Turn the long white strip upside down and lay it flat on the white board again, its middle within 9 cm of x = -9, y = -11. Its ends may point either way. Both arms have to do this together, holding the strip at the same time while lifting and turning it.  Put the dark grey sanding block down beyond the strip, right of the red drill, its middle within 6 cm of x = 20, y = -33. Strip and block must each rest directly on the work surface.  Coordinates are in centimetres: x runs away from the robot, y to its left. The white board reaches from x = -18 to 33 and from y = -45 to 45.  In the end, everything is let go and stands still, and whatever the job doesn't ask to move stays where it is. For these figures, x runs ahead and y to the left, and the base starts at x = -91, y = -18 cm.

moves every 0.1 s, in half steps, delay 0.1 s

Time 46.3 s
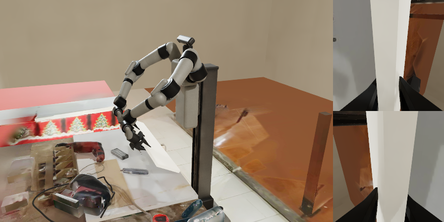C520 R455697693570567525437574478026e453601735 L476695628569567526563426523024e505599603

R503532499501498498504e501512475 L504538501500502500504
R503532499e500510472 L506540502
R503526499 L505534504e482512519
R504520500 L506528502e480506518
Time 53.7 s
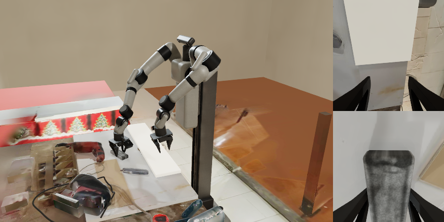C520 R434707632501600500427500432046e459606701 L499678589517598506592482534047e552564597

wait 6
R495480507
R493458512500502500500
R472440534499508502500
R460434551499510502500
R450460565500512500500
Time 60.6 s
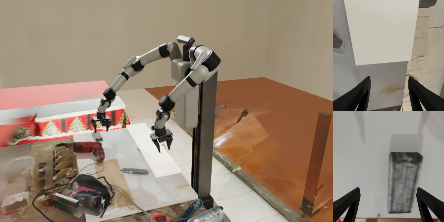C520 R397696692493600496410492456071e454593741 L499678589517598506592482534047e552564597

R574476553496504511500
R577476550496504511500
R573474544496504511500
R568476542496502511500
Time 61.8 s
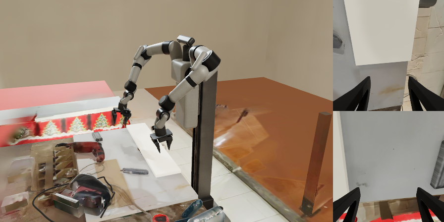C520 R423688706481598491411479459071e465579763 L498678589517598506592482534047e552564597

hold
hold
hold
hold
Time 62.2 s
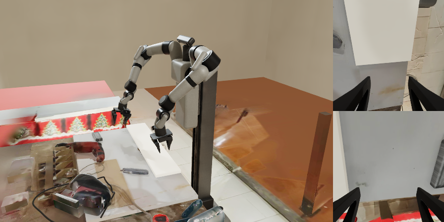C520 R423688706481598491411479459071e465579763 L498678589517598506592482534047e552564597

hold
hold
hold
hold
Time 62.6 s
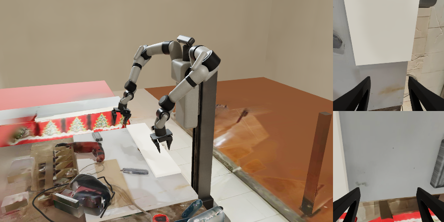C520 R423688706481598491411479459071e465579763 L498678589517598506592482534047e552564597

done
